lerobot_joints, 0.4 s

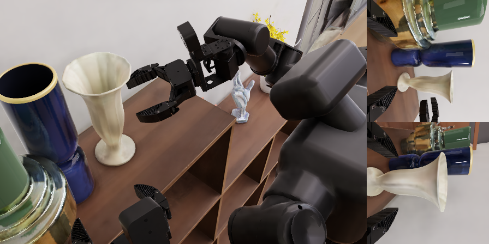R joints -59 -21 37 -128 -92 60 -37, 419 150 543, 50 83 -26, 85 -52 1, 105. L joints 49 24 113 -159 108 59 -13, 265 350 538, 94 -22 -27, -23 -97 -2, 105. Camera -37 497 1077, 44 -52 -73, -77 -64 0
{"right_j1.pos": -58.7, "right_j2.pos": -20.7, "right_j3.pos": 37.2, "right_j4.pos": -127.7, "right_j5.pos": -92.1, "right_j6.pos": 60.3, "right_j7.pos": -37.5, "right_grip.pos": 100, "left_j1.pos": 49.0, "left_j2.pos": 23.6, "left_j3.pos": 113.2, "left_j4.pos": -159.2, "left_j5.pos": 108.1, "left_j6.pos": 59.4, "left_j7.pos": -13.0, "left_grip.pos": 100}

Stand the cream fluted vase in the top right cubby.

{"right_j1.pos": -60.8, "right_j2.pos": -13.8, "right_j3.pos": 43.9, "right_j4.pos": -118.2, "right_j5.pos": -81.0, "right_j6.pos": 57.4, "right_j7.pos": -31.3, "right_grip.pos": 62, "left_j1.pos": 49.0, "left_j2.pos": 23.6, "left_j3.pos": 113.2, "left_j4.pos": -159.2, "left_j5.pos": 108.1, "left_j6.pos": 59.4, "left_j7.pos": -13.0, "left_grip.pos": 100}
